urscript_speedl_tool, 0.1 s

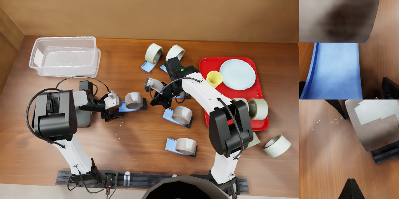R 12 785 315, -62 77 -15, 20 34 92, 0. L -148 890 330, 76 63 13, 18 -2 -98, 78. Camera 908, 0 92 39, 100 0 0

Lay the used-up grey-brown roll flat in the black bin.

speedl(in_tool([0.000, 0.000, 0.000, 0.00, 0.00, 0.00]), a=5) # right
rq_move(254) # right
speedl(in_tool([0.021, -0.009, -0.129, 0.04, 0.00, 0.02]), a=5) # left
rq_move(40) # left
